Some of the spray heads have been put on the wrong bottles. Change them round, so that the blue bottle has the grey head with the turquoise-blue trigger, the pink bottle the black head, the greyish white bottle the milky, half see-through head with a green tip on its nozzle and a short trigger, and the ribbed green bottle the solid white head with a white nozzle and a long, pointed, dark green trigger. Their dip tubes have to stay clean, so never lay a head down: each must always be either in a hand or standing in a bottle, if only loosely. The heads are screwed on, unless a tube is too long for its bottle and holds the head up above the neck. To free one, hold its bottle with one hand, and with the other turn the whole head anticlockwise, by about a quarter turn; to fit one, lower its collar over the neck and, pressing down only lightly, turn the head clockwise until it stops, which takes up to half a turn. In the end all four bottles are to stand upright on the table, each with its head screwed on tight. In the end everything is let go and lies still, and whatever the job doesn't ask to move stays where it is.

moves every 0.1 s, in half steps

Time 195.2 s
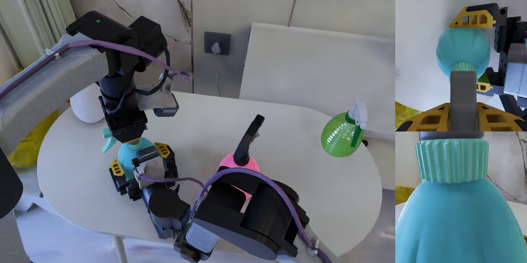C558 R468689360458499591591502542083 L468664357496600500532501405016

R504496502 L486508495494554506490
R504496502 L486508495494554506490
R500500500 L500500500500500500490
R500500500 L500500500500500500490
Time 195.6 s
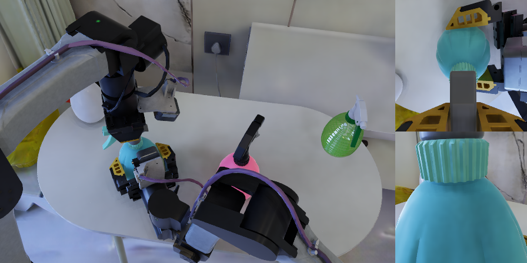C558 R468689360460499592592502540083 L468664357497600500522501402016

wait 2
L500502502
L500504502498502502490
L502504504498510502490
L502504504498518502490
L502504506498534502490
R500500500500500500490 L500500500500500500490
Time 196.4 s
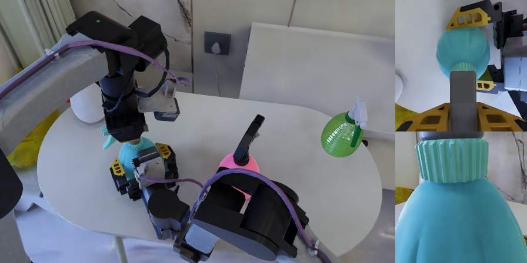C558 R468688361460499592592502540083 L468664357497600500522501402016

hold
hold
hold
L500500500500502500529
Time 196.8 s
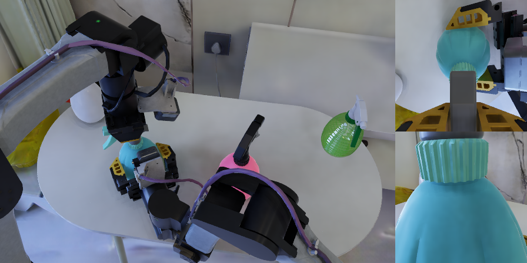C558 R468688361460499592592503540083 L468664357497600500522501402018

L500500500500502500529
R498502500500498500514 L502500500500502500523
R498504498500498498511 L508496505
R499494482498496498508 L515476509509500489500
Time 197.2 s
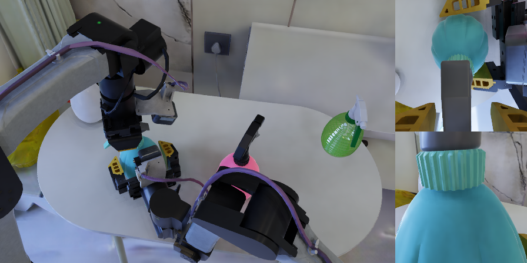C558 R469687361460498592592504540092 L466665356494600499521500402044

R502490468496494498500 L517456511515500485500
R512486449494490496500 L519432511522500478500
R522472438492490499500 L519408511530500472500
R518460424492486503500 L521394510534500469500
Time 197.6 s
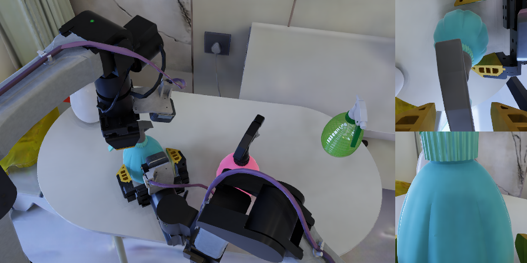C558 R473689356459503591591502541092 L466660356497600503521504402044

R514458417492484505500 L523392512534498469500
R516472421492484503500 L507416510528494474513
R517480427492486501500 L488438503522490478513
R529450432495488508500 L473448494519486481519
